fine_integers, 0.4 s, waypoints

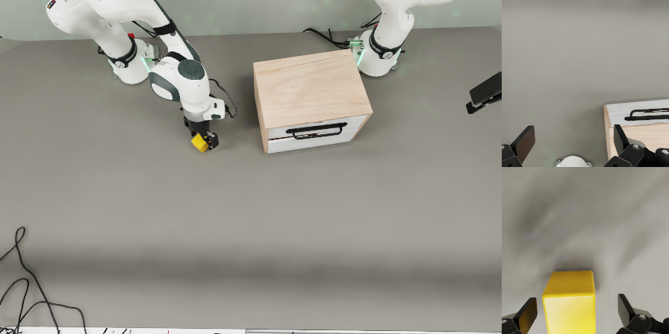R 372 -188 33, 14 -12 -98, 65 76 0, 88. L 525 478 486, -8 2 -100, 5 -100 -3, 89. Camera 797 34 930, -34 -4 -94, 0 100 -4
37168,-18831,3270,10231,27820,-909,8845,52452,47833,48571,-31137,-818,1180,8850

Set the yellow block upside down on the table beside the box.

37441,-19937,3170,8727,23449,-2970,8872,52449,47825,48575,-31137,-816,1179,8850
